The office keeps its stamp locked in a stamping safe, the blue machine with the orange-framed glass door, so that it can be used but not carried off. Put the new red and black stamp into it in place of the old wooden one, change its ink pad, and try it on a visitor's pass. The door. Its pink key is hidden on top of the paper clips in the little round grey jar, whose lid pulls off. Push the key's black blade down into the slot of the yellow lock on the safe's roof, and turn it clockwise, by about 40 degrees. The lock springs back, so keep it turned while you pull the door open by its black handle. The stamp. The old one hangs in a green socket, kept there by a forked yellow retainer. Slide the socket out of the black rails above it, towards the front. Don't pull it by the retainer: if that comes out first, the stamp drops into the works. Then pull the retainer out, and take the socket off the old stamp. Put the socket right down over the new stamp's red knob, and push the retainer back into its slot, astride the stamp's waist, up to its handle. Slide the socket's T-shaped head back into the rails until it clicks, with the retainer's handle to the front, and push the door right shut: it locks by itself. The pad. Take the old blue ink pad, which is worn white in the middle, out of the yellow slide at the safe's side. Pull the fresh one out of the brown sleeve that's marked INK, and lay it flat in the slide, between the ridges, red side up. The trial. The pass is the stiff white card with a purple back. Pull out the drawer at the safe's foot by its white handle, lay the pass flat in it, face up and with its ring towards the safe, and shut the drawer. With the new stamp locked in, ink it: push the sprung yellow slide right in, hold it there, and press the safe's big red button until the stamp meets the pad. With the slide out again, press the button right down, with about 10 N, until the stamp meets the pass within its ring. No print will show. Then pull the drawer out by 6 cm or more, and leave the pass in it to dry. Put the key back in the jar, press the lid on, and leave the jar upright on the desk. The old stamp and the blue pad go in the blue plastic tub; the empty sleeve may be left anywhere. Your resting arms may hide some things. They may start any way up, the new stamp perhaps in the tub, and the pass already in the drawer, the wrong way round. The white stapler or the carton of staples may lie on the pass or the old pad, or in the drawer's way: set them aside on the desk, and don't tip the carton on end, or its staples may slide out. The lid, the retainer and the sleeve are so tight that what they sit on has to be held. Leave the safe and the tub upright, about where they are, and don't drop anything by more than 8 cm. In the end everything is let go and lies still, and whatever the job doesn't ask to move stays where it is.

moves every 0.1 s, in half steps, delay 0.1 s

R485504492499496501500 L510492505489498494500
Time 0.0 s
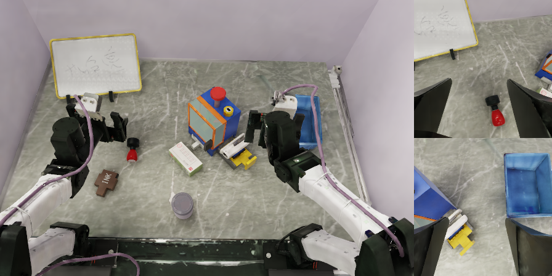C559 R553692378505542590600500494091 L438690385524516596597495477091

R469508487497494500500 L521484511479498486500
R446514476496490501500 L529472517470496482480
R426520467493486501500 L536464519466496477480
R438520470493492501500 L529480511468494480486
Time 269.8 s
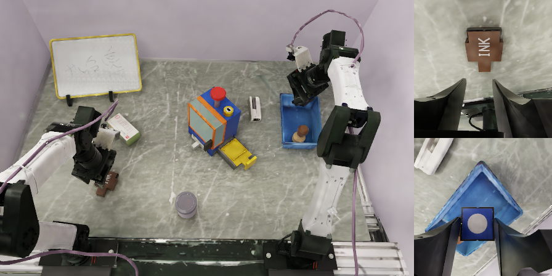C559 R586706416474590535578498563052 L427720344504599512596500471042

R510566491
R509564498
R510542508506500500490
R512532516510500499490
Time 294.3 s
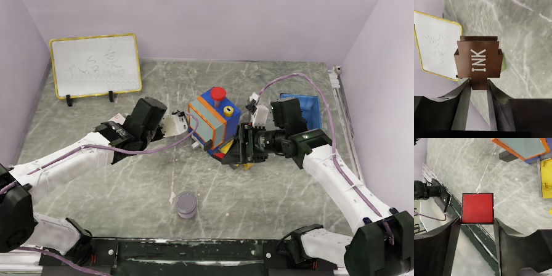C559 R523690351425560528566563542052 L461695380507569572532567433024

R543538561569500475490 L472550564446486498490
R544538566571500473490 L476562551442488496490
R545536570573502474490 L484570542439492493490
R548538576575504472490 L491580535438492492490
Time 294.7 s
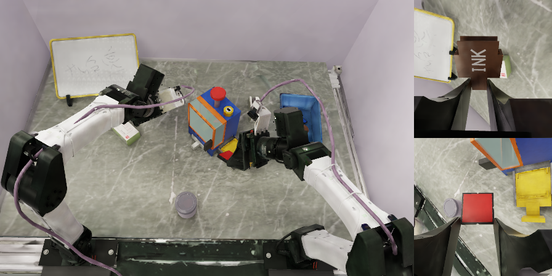C559 R528699355430559540570545556052 L456699395502583556541551424024

R550540576573506471490 L497588527437494490490
R548534576569506472490 L506596516435496489490
R545526573563508475490 L511600509437498487490
R534506564552506480490 L512578492450498489490
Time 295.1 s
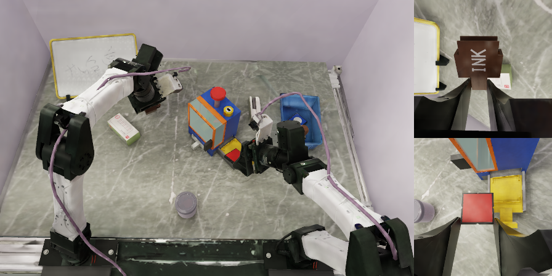C559 R533709361436555554573523564052 L455709406504594535547529417024

R524506559542506483490 L512574484454498488490
R516506553535506487490 L509564478459498488490
R515512546529508487490 L512558489462498488490
R510516540523508490490 L509562483468498491490
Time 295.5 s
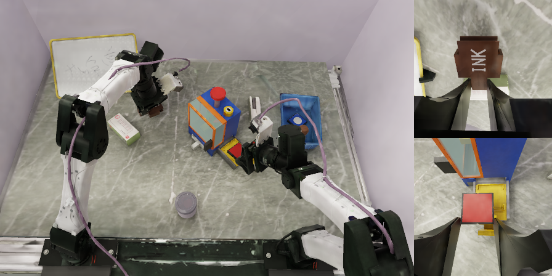C559 R535712366439550561574509567052 L456719409509598519550512414024

R505508538522508491490 L504560475473500495490
R501506537519506494490 L504552466478500496490
R501504531517506495490 L506542471483502496490
R499500525514504495490 L504540472485502498490
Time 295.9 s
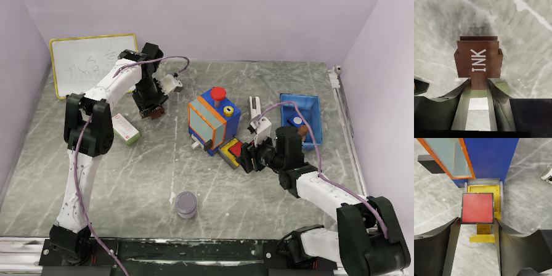C559 R536715370441549564576505565052 L457724410511599513551505414024

R498500521514504495490 L503544473485502498490
R495502521513504494490 L501546475486502499490
R495506521512504495490 L502550476486502499490
R496510522512504495490 L502552476486502499490
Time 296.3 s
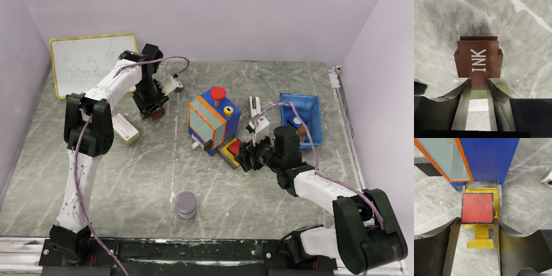C559 R535717371441548565575504566052 L457725409511599512551504414024

R499504520512504495490 L501548477486502499490
R501498518512504495490 L501542477486502499490
R501492513513504496490 L501538477486502499490
R501492513510504496490 L501534477487502498490
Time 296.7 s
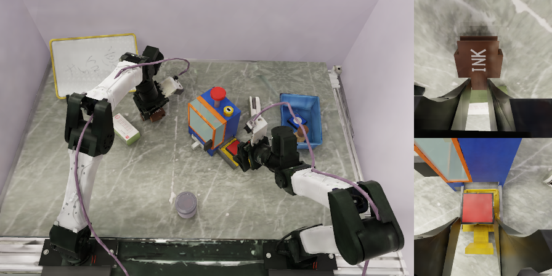C559 R535718372441548565575504565052 L457727409511599511551504414024

R502494511510504496490 L501532477489502499490
R504496510510504496490 L502532476489502499490
R502496509507504496490 L502528479489502499490
R503498506506502497490 L502520485492502500490
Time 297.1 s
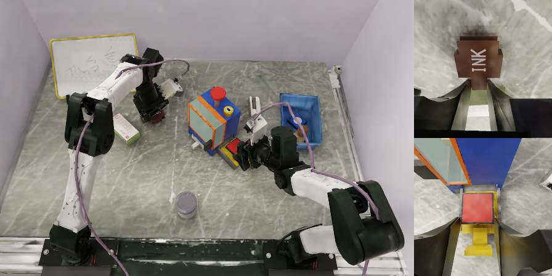C559 R535717373442547567576502565052 L457730408511599508551501414024

R501498504 L502510493
L502506493
L500506494
R501504499 L500506494
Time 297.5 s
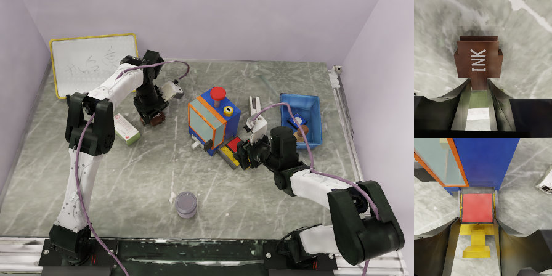C559 R535717374443546568577500564052 L457730407512599507551500414024

R500504497 L499504496
L497504494
L497504497
L496504498
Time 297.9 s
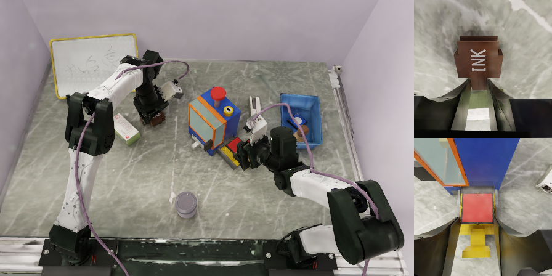C559 R535717374443546568577499564052 L457731407513599507551499414024

L497504500
L497504500
L497504500
R499504501 L497504500
R496506504503498503490 L499502499
R494512505504498504490
R493512507505496506490
R493508507505496506490
R492500510508498506490
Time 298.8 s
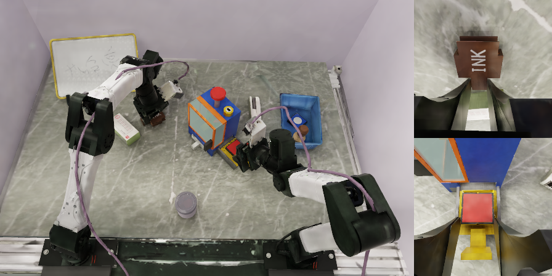C559 R534721373443547567576500565052 L457731407513599507551499414024

R492494510507498505490
R495492507507498505490
R497490506
R497490506
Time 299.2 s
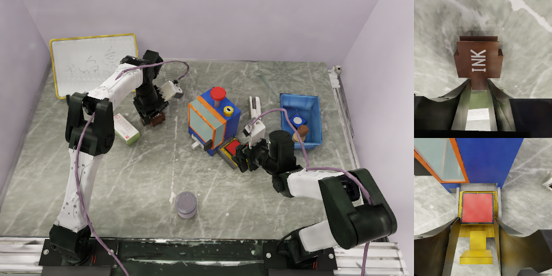C559 R534721374441544568576500565052 L457731407513599507551499414024

R497494503
R497494503
R499496501
hold
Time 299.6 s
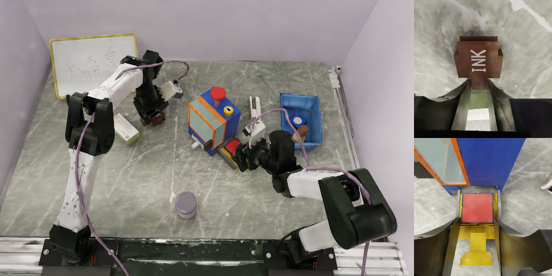C559 R533721374441543568575499566052 L457731407513599507551499414024

hold
hold
hold
hold
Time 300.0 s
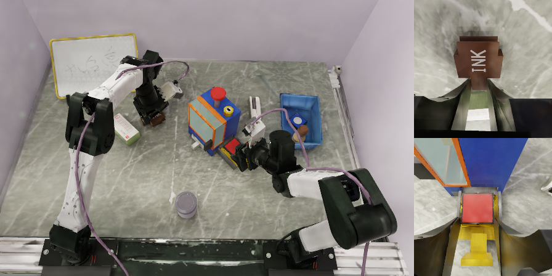C559 R533720374440542568575499566052 L457731407513599507551499414024

R501506501
R503510500497502500490
R504512502
R504512502500504500490
R503506503
R503504503
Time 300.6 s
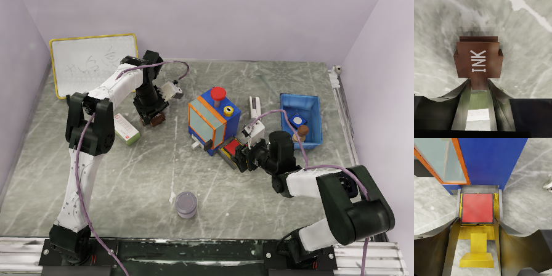C559 R533722374440543568575500566052 L457731407512599507551499414024

R504504502
R504504502
R504504502
R504504502
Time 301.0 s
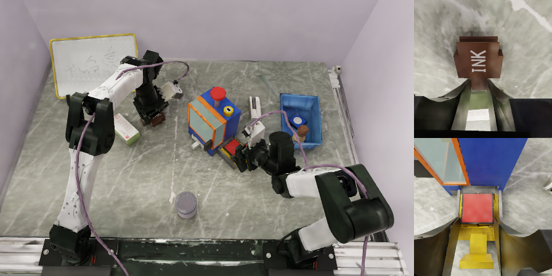C559 R533722374440542568575500566052 L457731407512599507551499414024

R504504502
R503504500
R503504500
R503504500
R503504500
R501504499
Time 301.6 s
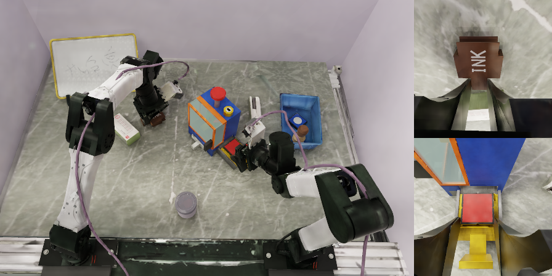C559 R533722375440542569575500566052 L457731407512599507551499414024

R501504499
R501504499
R503504497
R503504497
R503504497
R501504499
R501502499
R501502499
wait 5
R501502499499500499514
R501502499499500499512
R501502499499500499510
R497504494
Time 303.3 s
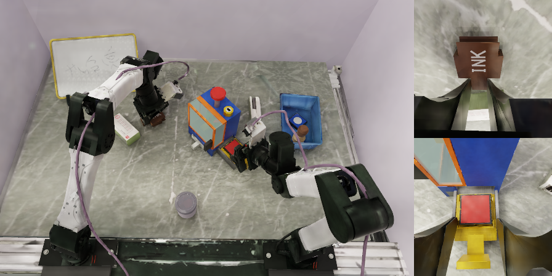C559 R534722375442542570577499564063 L457731407512599507551499414024

R496504493
R496504493
R496498493
R496492493
R497484494
R496478496
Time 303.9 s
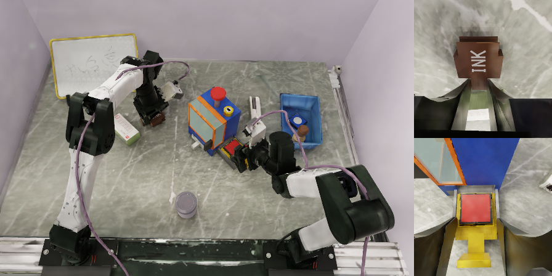C559 R534723374442544569577500564063 L457731407512599506551499414024

R497460503
R495448507506498503500
R498436507508498503500
R501424510511498506500
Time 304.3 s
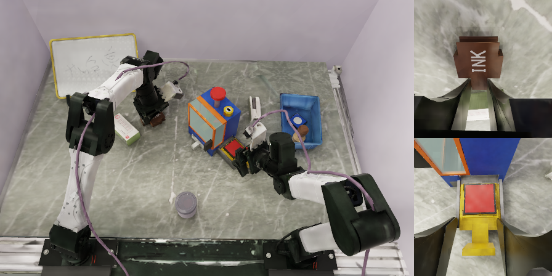C559 R535722371443549566577502564063 L457731407512599506551499414024

R502422511514498506500
R504426513514498506500
R498440515514496506500
R492450518514496506500
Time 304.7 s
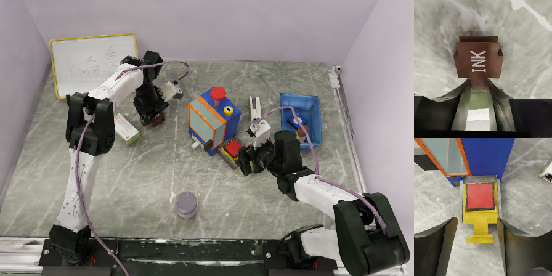C559 R537717369444549567577502563063 L457731407512599506551499414024

R491454522515496505500
R489452526517496506500
R487448528520496507500
R487446531520496507500
